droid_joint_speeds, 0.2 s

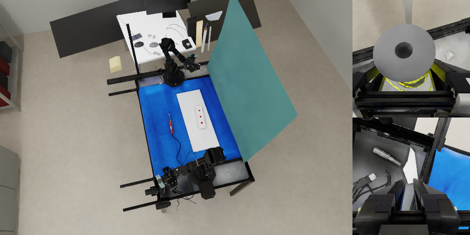R joints 90 -18 54 -1 32 -16, -282 -468 76, -37 1 -93, -27 96 12, 12. L joints 52 -21 64 47 73 -136, 182 511 99, 25 70 -67, 95 -32 2, 55. Camera -306 -850 1864, 11 44 -89, 97 -24 0

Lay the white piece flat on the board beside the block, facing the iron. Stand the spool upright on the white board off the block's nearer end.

[0.08, 0.22, -0.16, -0.42, 0.06, 1.58, 0.60, 0.00, 0.00, 0.00, 0.00, 0.00, 0.00, 0.76]
